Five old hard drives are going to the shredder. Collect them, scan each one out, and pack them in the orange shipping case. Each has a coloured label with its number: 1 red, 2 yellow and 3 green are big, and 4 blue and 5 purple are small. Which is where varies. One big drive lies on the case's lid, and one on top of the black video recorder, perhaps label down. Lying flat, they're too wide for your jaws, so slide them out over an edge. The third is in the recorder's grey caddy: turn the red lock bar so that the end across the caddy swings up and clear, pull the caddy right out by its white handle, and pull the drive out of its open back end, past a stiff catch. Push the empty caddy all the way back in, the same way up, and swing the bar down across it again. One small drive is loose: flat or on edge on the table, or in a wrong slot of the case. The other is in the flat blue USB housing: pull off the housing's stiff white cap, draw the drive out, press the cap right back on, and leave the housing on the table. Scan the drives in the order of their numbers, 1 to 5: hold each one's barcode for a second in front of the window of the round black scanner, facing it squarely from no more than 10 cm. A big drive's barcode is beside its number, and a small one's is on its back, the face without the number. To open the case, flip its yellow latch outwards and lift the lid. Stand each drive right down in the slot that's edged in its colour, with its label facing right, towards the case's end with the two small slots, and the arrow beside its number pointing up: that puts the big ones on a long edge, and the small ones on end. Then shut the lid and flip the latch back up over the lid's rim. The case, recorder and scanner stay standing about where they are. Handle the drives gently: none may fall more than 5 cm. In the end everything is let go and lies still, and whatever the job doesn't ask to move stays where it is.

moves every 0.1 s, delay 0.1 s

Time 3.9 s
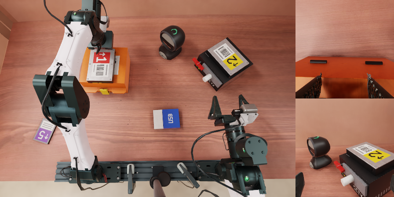C572 R568648292494501600600508505092 L453667355501595532600501495052

L493496469
L496497475
L498498482499499499500
L498500488
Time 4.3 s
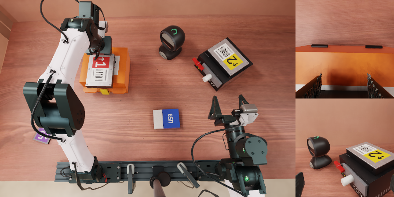C572 R568648292494501600600508505092 L452665349501594533600501495052

L498500489
L498500489
L498500489
L498500490
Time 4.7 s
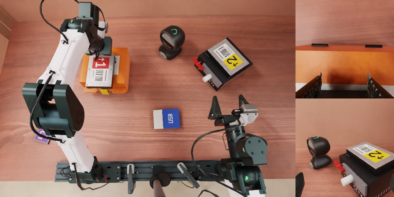C572 R568648292494501600600508505092 L452665349501594533600501495052

L498500490
L499500492
L499501494
L498501497
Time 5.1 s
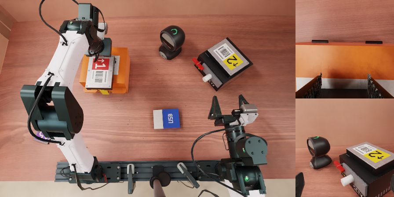C572 R568648292494501600600508505092 L452665347501594533600501495052

L498501498
L499501499
L498501499
hold
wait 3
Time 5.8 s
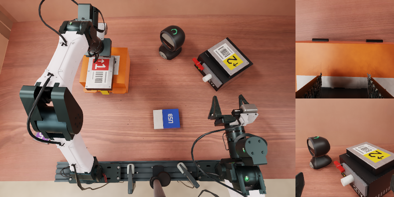C572 R568648292494501600600508505092 L452665347501595533600501495052

hold
hold
hold
R489498502499498504462 L501495504
R479496504497495509462 L501489507
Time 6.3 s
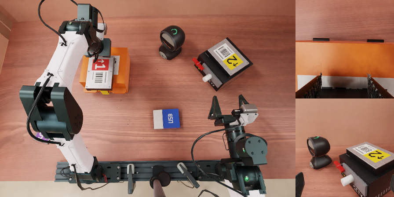C572 R567649292493502600599508507072 L452665346501595532600501496052

R459499507492493518482 L500475509502499500500
R447498508488494525500 L500463515505498499500
R439496508487498530500 L494454510510492498500
R442493508487504532500 L489450502513488496500
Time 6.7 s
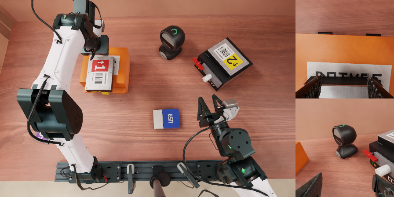C572 R545653293472514595594527523054 L451656345501595531600500499052

R443495508488508533500 L481444487518480493500
R442495507489510534500 L476433475524475491500
R442498506490512534500 L475433466527471488500
R442502504491513534500 L475440460527469486500
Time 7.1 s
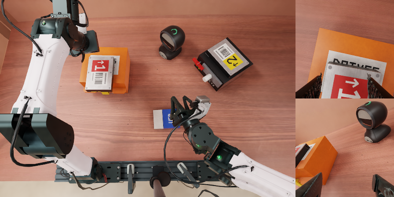C572 R521657293467522592583553517054 L443639337498587550597490522052

R440500503494514535500 L477453454526469484500
R437501502496514535500 L478461451527469482500
R435501502497513535500 L480469449528470480500
R435503501498513535500 L482474448529470479500
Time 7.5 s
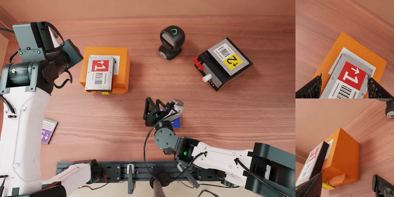C572 R497661292468519593564577506054 L435626319490568573582464545052

R434504500499512536500 L487484460523477482500
R433506498499512535500 L491490473517483486500
R435507498499511534500 L495494491510490491500
R436507498500510534500 L497497499505495495500
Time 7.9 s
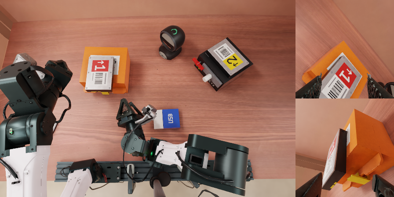C572 R472664291471510595534594500054 L432623306484554583564442550052

R446506502500509530500 L498494504503497499500
R455507506500508524500 L498493504
R471503512500506518500 L498492505503499501500
R480500516500504512500 L498492505503500502500
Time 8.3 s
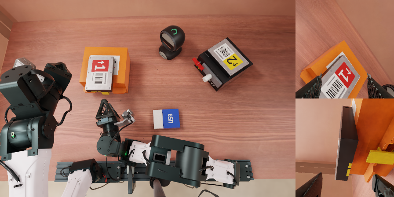C572 R455667293475503597508600499054 L432623306484553583561439551052

R490499517500503507500 L499493504
R494498516500503505500 L499496503
R497501512 L499496502
R496502507 L500497502
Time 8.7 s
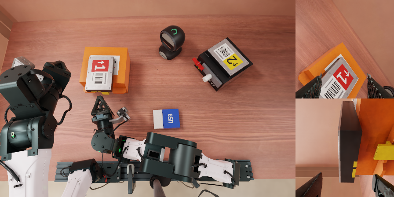C572 R453666296477502597502600499054 L431623306483552584561439550052

R496503504 L500497502
R496502504 L500497501
R496502504 L500496501
R496502504 L501496501
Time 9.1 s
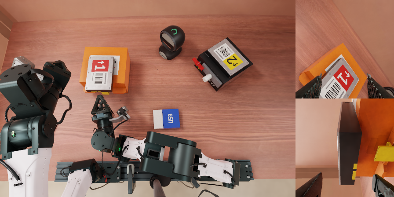C572 R452666296477502597501600499054 L431623306483552583562440551052

R498502503 L501496500
R499501502 L500496500
L500497500
L500498500
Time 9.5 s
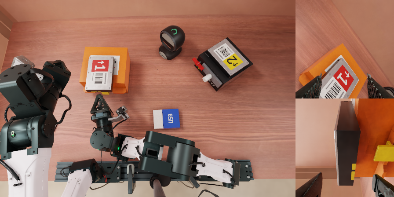C572 R452667297477502597501600499054 L431622307483552584562440550052

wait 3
R500500504500499500500
R500499508501498501500
R499500517501497502500
R497500520501497502500
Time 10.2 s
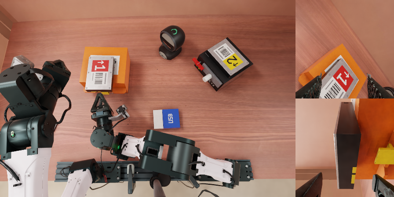C572 R452667300478501597501600499054 L431622307483552584562440550052

R496499516501497501500
R494498512501497501500
R493498509501497501500
R494499509
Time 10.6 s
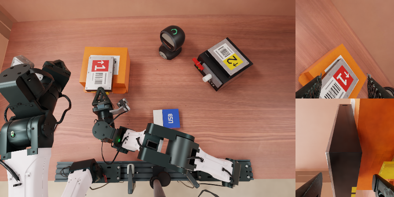C572 R451667305476501597499600499054 L431622307483552584562440550052

R495500509
R496500508500498499500
R496500507
R496499507
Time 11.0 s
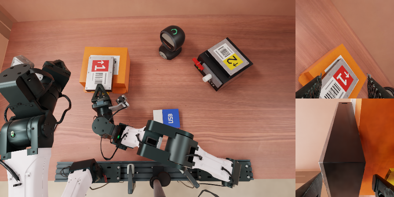C572 R451668309476501597500600499054 L431622307483552584562440550052

R496499507
R497500504
R497500502
R497500500
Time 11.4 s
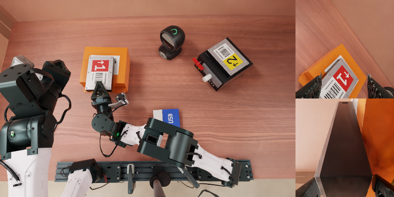C572 R450668311475501597500600499054 L431622307483552584562440550052

R498500499
hold
hold
R499500499500499499460
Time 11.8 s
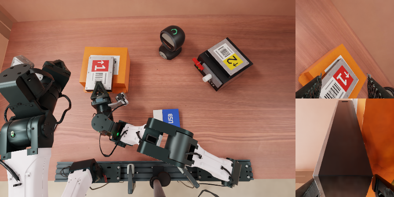C572 R450667311475501597500600499054 L431622307483552584562440550052

R499500499500500500460
R500501500500500499469
R501504499499500499475
R501504499499500499475
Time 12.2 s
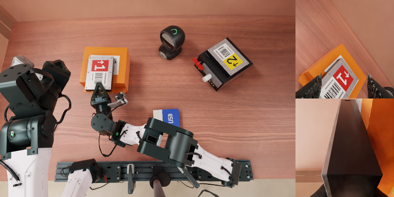C572 R449666311475500597499600500026 L431622307483552584562440550052

R501504499499500499475
R501503499
R501503499
R501503499
R501503499
R501503499
R501503499
R501503499
R501503499
R502499494
R503496490499499498490
R506485489
R509474488
R520460490499500499490 L505504505495504502507
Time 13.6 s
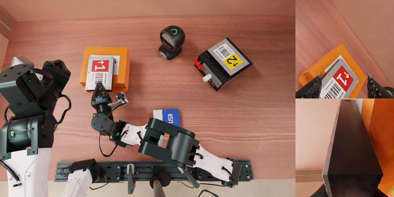C572 R450666310474503596502600498026 L431622307483552584562440550051

R531447492499500500490 L510508509491508505507
R544436492499500503490 L517526513480516510500
R550425492500500507490 L523545513471522514500
R558421490501501510490 L524556508468527517500
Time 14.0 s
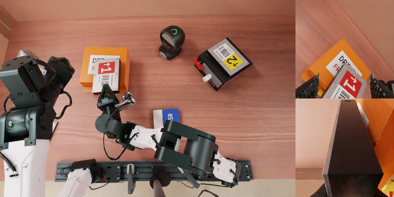C572 R462660306472513595515599491026 L435627310488565575571453552057

R565421489501501512490 L524558503468530517500
R571435484501501511490 L524553498469533517500
R573449482500501510490 L527548498469536516500
R572465479500501509490 L527544495471537513500
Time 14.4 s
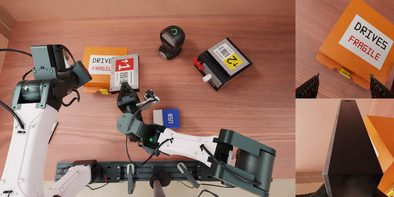C572 R484647301472516595514598487026 L443645310497587548591482538057

R571475478499500509490 L526543494472537511500
R568486477499500509490 L521540493477532509500
R566493477499501509490 L518537494480528507500
R550495483501501509490 L512533494486520504500
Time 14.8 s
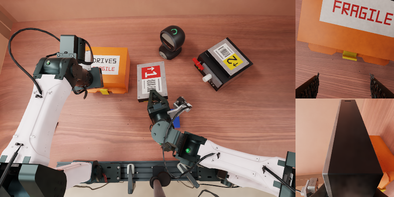C572 R508648293471523593515597481026 L450658308500597524600498508057

R536494488502502509490 L508531497491513502500
R519488495503501508490 L505526497494508501500
R510485498503502507490 L504527493493505501500
R505481501504502507490 L503525489492503501500
